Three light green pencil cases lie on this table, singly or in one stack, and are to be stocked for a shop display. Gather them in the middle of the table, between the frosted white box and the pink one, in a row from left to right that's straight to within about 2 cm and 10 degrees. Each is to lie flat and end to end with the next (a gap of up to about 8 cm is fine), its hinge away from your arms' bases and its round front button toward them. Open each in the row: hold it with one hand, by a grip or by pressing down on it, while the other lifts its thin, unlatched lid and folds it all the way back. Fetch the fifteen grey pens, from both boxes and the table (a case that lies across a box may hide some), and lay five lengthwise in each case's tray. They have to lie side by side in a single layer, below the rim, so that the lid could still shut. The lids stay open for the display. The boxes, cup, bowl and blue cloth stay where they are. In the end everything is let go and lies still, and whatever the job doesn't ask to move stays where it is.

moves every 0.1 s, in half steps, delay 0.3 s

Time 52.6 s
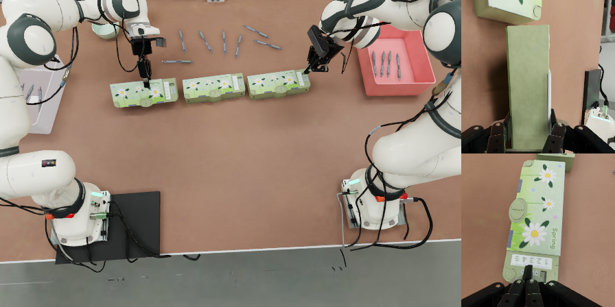C570 R580759432458590489475501597000e624615356 L420760417508563423507422437048e366657379

R488526493498512506500 L508498500
R490524494498508504500 L504498498
R490520494 L502496498
R488518493 L500496498
R486516495 L498494498
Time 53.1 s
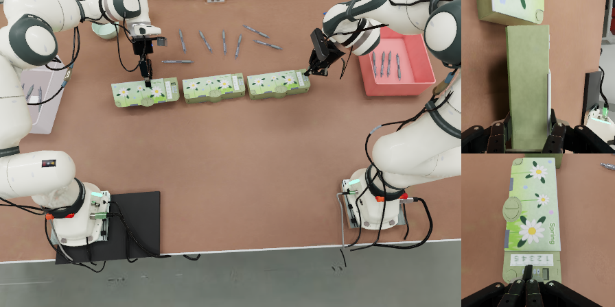C570 R580761431455589493484499599000e625615356 L421760417509563423509422437048e367658379

R486514495 L498494498
R486514495 L498496498
R488514495
R492514498
R496512500
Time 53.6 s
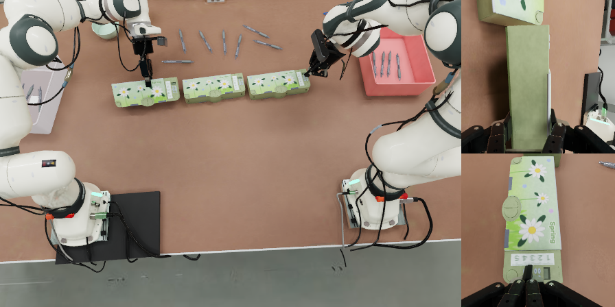C570 R580762431455589494485499599000e625615356 L421759417509563423509422438048e367658379

R498508504
R498504508
R496498510
R496496510
R496496508
